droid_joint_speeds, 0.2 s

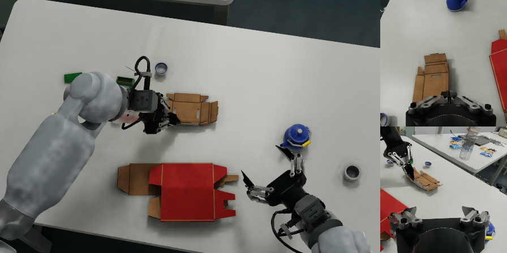R joints -70 49 25 120 17 -38 -22, 495 -171 102, 73 46 -50, 61 -77 19, 90. L joints 16 -69 10 -74 23 24 74, 601 13 24, 19 -50 -85, -98 -1 -21, 2. Camera 104 -50 1204, 38 3 -92, 7 -100 0

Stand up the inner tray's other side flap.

[0.99, -0.26, -0.59, -0.60, 0.03, 0.01, -0.74, 0.00, -0.42, -0.23, 0.09, 0.75, -0.12, -0.05, 0.49, 1.00]
